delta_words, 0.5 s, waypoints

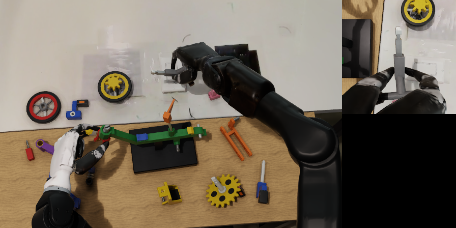R 3 963 471, -44 90 -9, -16 3 99, 13, tips 14 92 167, 13 124 187, 6 91 124, -8 97 116, -31 110 118. L -159 933 298, 76 42 49, -51 -6 86, 32, tips -12 95 163, -12 149 170, -3 110 116, 11 112 111, 35 114 109. Camera 1118, 0 94 35, 100 0 0

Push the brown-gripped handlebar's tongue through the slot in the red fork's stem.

R left 75 up 49 near 77 tipaway 5 ccw 10 tipright 3 close 13t500500500i500500500 L right 0 close 32t499500500i500499500
